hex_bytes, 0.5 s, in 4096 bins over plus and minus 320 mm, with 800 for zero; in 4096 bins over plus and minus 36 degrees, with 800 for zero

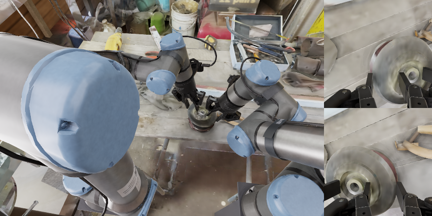R 171 690 408, -27 95 14, 84 30 -44, 39. L 88 683 453, 26 95 -14, 84 -30 -45, 39. Camera 764, -5 83 55, 100 6 0

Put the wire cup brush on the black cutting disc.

7F382785B8008008008D57F07E78608008008008D5
